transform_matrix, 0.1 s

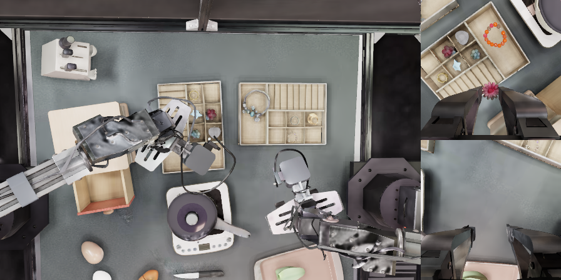R 11 -198 118, 0 -1 -100, 33 -94 1, 40. L 163 72 107, -13 -13 -98, -84 53 4, 20. Camera 211 39 868, -7 -7 -99, -1 -100 7
right matrix: 0.943 0.334 0.002 0.011 0.334 -0.942 -0.014 -0.198 -0.003 0.014 -1.000 0.118; gripper: 0.040
left matrix: -0.520 -0.845 -0.125 0.163 -0.836 0.534 -0.127 0.072 0.174 0.038 -0.984 0.107; gripper: 0.020

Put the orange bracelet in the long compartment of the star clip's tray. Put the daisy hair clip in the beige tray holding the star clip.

right matrix: 0.943 0.334 -0.002 0.011 0.334 -0.942 -0.019 -0.198 -0.009 0.017 -1.000 0.117
left matrix: -0.413 -0.907 -0.089 0.189 -0.895 0.422 -0.144 0.046 0.168 0.020 -0.986 0.104; gripper: 0.000
